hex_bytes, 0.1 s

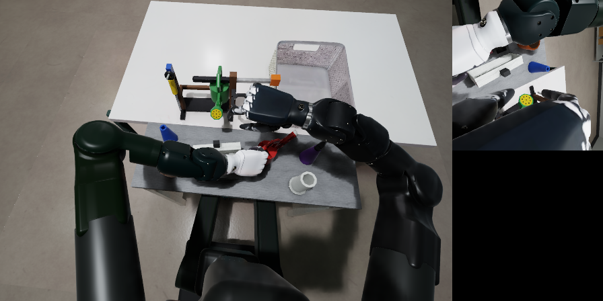R 20 432 246, -65 76 3, -74 -63 24, 36, tips -15 79 174, -17 136 183, -23 96 122, -42 99 120, -60 102 115. L 84 628 217, 16 80 58, 96 2 -29, 27, tips -4 98 169, -6 145 179, 4 105 117, 24 109 118, 42 111 116. Camera 717, -1 93 36, 100 1 0

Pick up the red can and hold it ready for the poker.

80080080080080080091E800800800800800800800800800800800800800800800800800800800800800A23800800800800800800800800800800800800800800800
